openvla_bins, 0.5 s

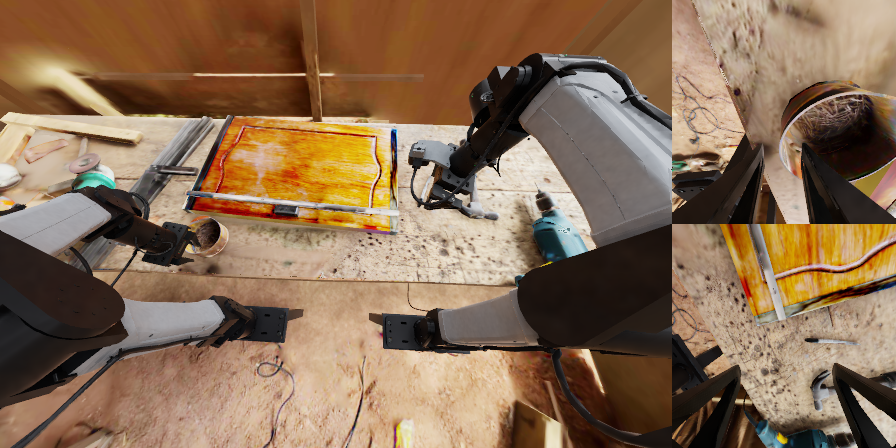R 232 -83 457, -15 34 93, 37 -85 37, 97. L -402 79 533, 4 40 91, 20 -90 39, 40. Camera 568, 0 -40 -92

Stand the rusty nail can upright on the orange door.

128 128 128 128 128 128 254 128 127 127 129 127 128 0
